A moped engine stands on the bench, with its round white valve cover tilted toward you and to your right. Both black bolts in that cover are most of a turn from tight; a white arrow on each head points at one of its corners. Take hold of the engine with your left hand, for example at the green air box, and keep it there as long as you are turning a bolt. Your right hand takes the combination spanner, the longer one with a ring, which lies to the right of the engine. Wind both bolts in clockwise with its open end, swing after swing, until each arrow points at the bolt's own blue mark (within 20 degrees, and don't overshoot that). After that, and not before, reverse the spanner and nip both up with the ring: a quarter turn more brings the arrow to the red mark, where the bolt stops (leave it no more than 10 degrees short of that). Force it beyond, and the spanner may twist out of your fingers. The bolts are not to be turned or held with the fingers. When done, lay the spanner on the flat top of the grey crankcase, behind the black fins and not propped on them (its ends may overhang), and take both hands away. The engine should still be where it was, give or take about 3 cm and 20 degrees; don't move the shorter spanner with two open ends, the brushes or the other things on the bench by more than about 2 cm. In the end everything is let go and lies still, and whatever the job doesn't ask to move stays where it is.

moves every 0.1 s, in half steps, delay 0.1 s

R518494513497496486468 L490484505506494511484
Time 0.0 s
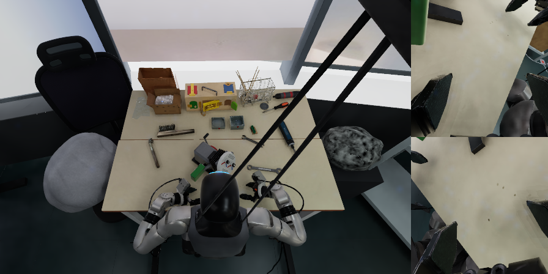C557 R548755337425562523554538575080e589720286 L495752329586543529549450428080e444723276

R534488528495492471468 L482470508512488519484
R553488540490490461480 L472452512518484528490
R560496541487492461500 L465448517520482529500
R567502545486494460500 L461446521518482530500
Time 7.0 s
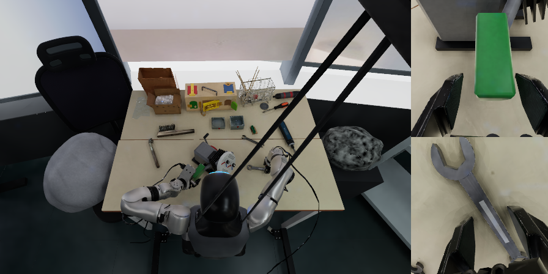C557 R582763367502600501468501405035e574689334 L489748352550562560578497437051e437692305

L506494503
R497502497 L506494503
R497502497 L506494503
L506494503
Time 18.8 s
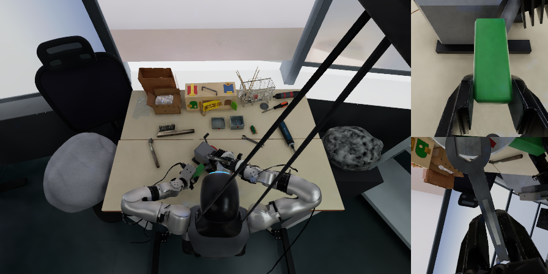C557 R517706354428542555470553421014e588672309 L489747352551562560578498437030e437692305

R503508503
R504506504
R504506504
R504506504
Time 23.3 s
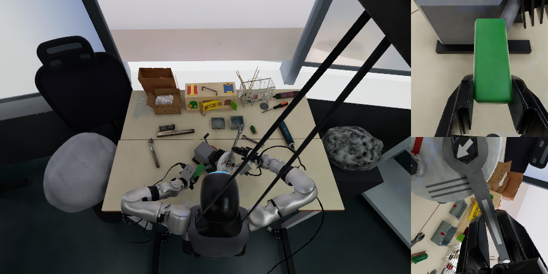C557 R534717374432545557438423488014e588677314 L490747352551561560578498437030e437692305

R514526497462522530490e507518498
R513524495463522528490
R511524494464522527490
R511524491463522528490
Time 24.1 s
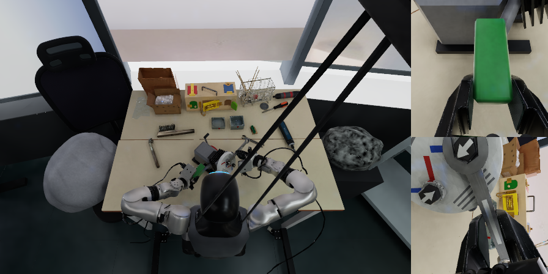C557 R539725373432547557468412535014e589681314 L490747352551561560578498437030e437692305

R504524484463522531490
R501520484466520528490
R499516486475514521490
R498512487478512518490
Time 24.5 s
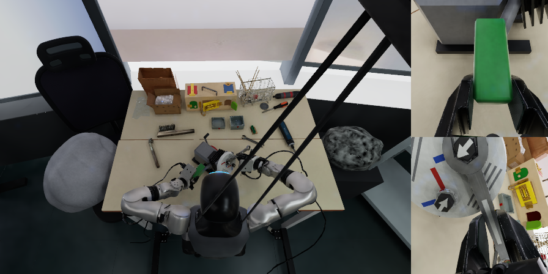C557 R540729372432547556487417554014e589682314 L490747352551561560578498437030e437692305

R498512487478512518490
R497512486477514519490
R497510489482512516490
R498508490484510515490
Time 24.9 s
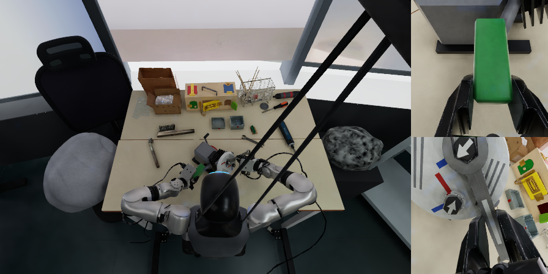C557 R540731370432547556498422563014e590683314 L490747352551561560578498437030e437692305

R498508490484510515490
R498506490486508512490
R498502493490506507490
R498500496496504504490
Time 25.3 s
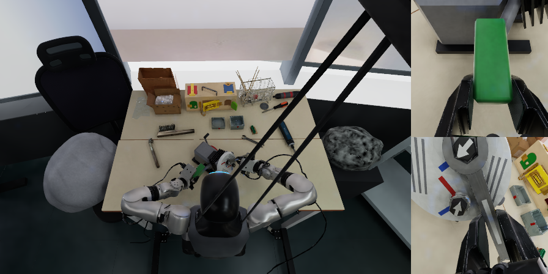C557 R540733369432547555505427568014e590683314 L490747352551561560578498437030e437692305

hold
hold
hold
hold
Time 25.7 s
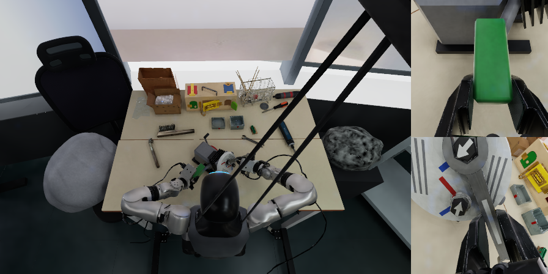C557 R540733369432547556506427569014e590683314 L490747352551561560578498437030e437692305

hold
hold
hold
R500496503506496497490
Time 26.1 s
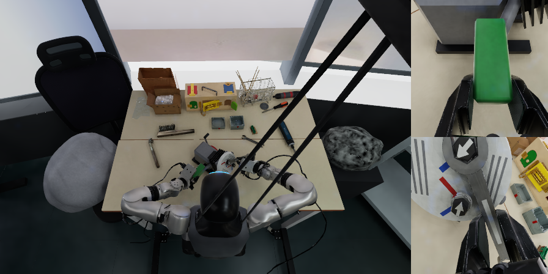C557 R540733369432547556507428569014e590683314 L490747352551561560578498437030e437692305

R503496506511492491490
R509496511516488488490
R513498515516486485490
R519500518518486484490
R518496516519486485490
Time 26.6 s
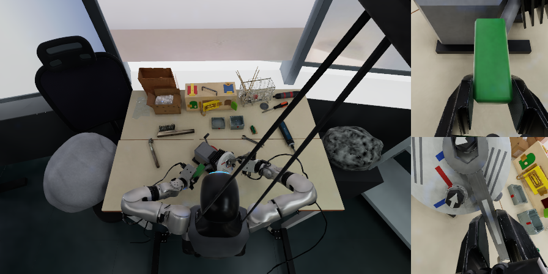C557 R542733370432548556499424564014e590683314 L490747352551561560577498437030e437692305

R515480514525484482490
R510462512532480480490
R511456515537478477490
R511462515537478474490
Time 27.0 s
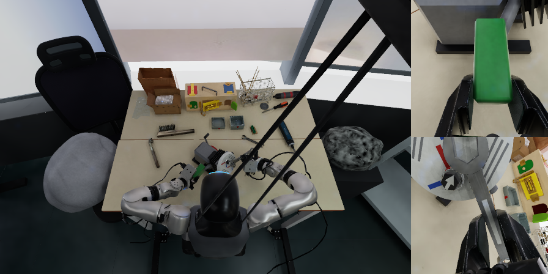C557 R545731371432549555484417554014e590683313 L490747352551561560577498437030e437692305

R505466518537478474490
R502466521539478476490
R497468521539478476490
R495468520539478476490
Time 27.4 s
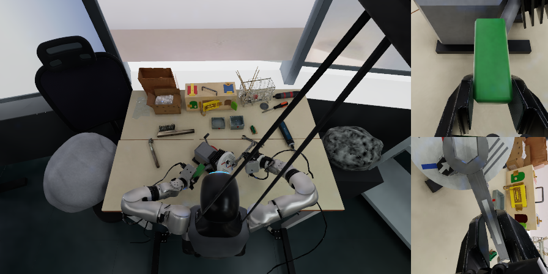C557 R547728373433549555466413535014e590682313 L490747352551561560577498437030e437692305

R492468520540478474490
R492468520540478474490
R492468517540478474490
R489468515539478476490
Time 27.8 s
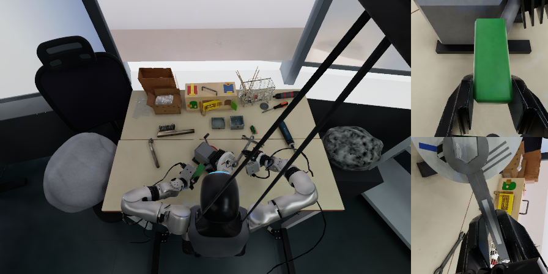C557 R546725374433549556449415513014e590681313 L490747352551561560577498437030e437692305

R488468510539478476490
R488466510539478476490
R486468509540478474490
R485468508540478474490
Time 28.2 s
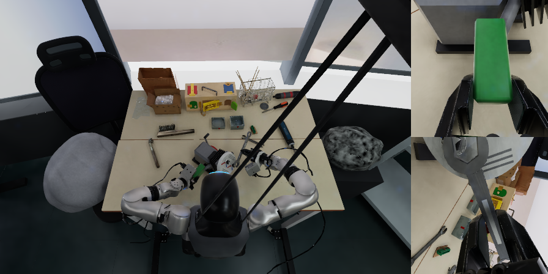C557 R545723374433549556437423491014e590680312 L490747352551561560577498437030e437692305

R485470505541478476490
R483470504541476476490
R483472501540478477490
R482472499537478477490
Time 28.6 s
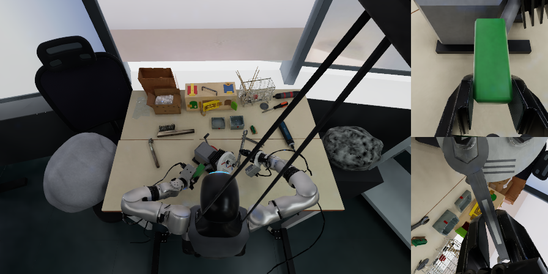C557 R543721374433548556429437469014e590679311 L490747352551561560577498437030e437692305

R485474502531484485490
R483478504528484485490
R483478504528486485490
R482480502529486483490e503508497
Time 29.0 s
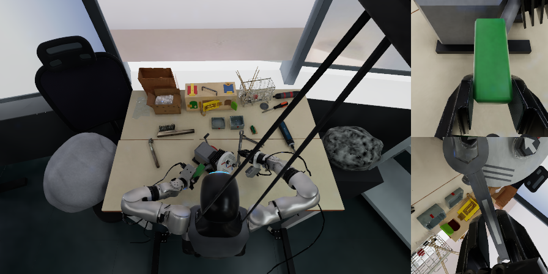C557 R541720372432548556426450454014e590679311 L490747352551561560577498437030e437692305

R486480506522490491490e504508498
R491476510517494496490
R492472512514496499490
R495482509508498500490
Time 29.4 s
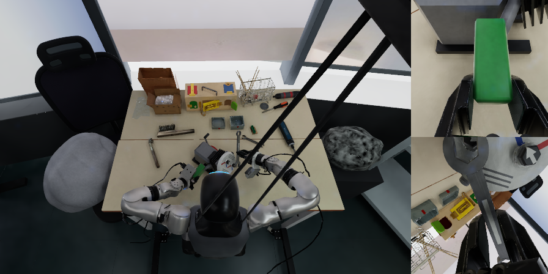C557 R539720372432547556426458447014e591680310 L490747352551561560577498437030e437692305

R496484507508498500490
R496484507507498501490
R497486506507498501490
R497488506
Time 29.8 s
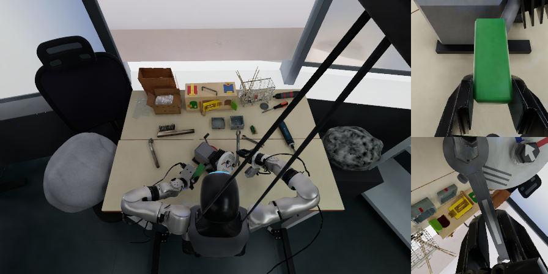C557 R539719372432546557427459446014e591680310 L490747352551561560577498437030e437692305

R499492504
hold
hold
hold
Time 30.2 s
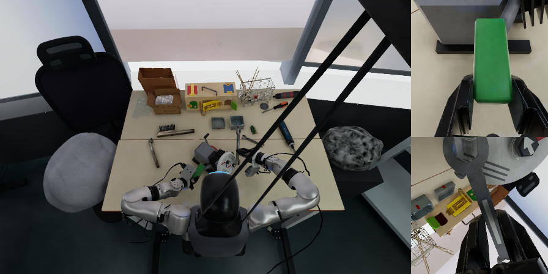C557 R539718373432545557427459445014e590680310 L490747352551561560577498437030e437692305

hold
R496502504497504503490
R493506510496506507490
R491510510496506507490
R492516506497504503490
